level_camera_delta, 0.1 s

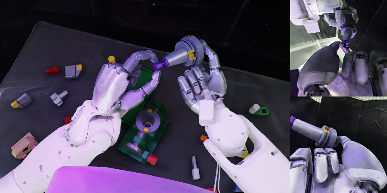R 132 496 341, -22 -67 71, 53 -69 -49, 27, tips -44 -77 198, -43 -113 200, -21 -75 99, -2 -79 92, 15 -87 82. L 26 480 280, 92 -3 40, -33 -61 72, 15, tips -42 85 194, -42 109 196, -20 75 102, 0 77 96, 19 83 84. Camera 796, 0 92 40, 100 0 0

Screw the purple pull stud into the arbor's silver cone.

R501499501491499494473t500500500i500501500 L500498500513502507485t500500500i500500500m500500500r500500500
